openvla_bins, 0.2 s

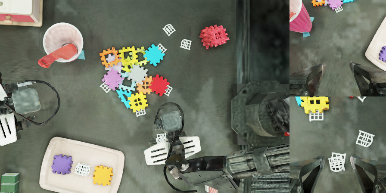R 53 123 830, -21 -23 95, 96 -22 16, 48. L -296 24 702, 24 -7 97, 30 95 -1, 51. Camera 840, 13 -4 -99

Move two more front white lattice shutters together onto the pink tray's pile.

127 128 131 128 128 128 242 128 128 128 128 128 128 255
